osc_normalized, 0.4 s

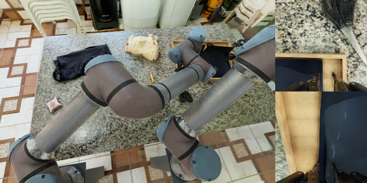R 591 -806 44, 42 -5 -90, 10 99 0, 27. L 519 -450 45, -2 -20 -98, 12 97 -20, 27. Camera 51 4 777, 44 -13 -89, -16 -98 7

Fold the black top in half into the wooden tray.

[-0.005, 0.003, 0.148, 0.000, 0.000, 0.000, 0.40, -0.001, 0.030, 0.147, 0.000, 0.000, 0.000, 0.40]
